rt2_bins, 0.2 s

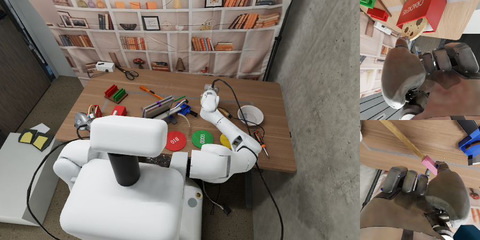R 669 -201 122, 15 9 -98, -86 50 -9, 18, tips -61 -153 229, -58 -179 229, -31 -148 132, -10 -150 128, 9 -157 121. L 428 471 150, 68 17 -71, -22 98 2, 24, tips -58 153 217, -57 187 218, -28 156 122, -8 158 118, 12 163 109. Camera -287 -155 1106, 61 7 -79, 11 -99 0

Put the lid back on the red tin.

0 131 124 117 119 136 123 255 128 128 128 128 128 128 128 128 128 128 128 128 128 128 128 129 123 129 132 131 114 171 127 127 128 128 129 128 128 128 128 128 128 128 128 128 128
